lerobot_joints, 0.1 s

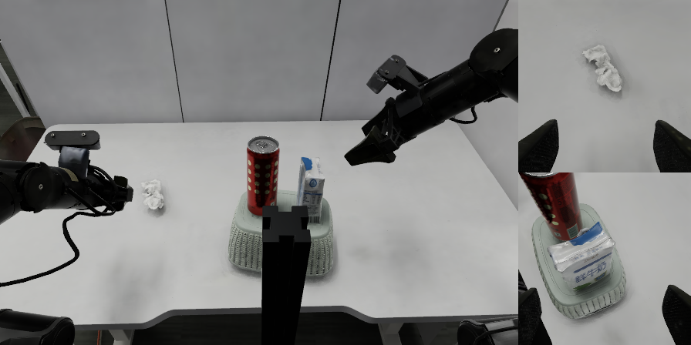R joints 6 77 -64 37 66 -64, 276 -156 271, 24 60 -76, 88 -47 -9, 83. L joints -8 51 -27 -1 27 2, 247 273 183, 65 -9 -76, -14 -99 0, 65. Camera -193 8 657, 72 0 -70, 1 -100 0
{"right_j1.pos": 6.5, "right_j2.pos": 76.9, "right_j3.pos": -64.1, "right_j4.pos": 36.8, "right_j5.pos": 66.1, "right_j6.pos": -64.5, "right_grip.pos": 83, "left_j1.pos": -7.8, "left_j2.pos": 51.2, "left_j3.pos": -26.6, "left_j4.pos": -1.2, "left_j5.pos": 26.7, "left_j6.pos": 2.2, "left_grip.pos": 65}

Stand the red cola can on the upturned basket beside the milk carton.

{"done": true}
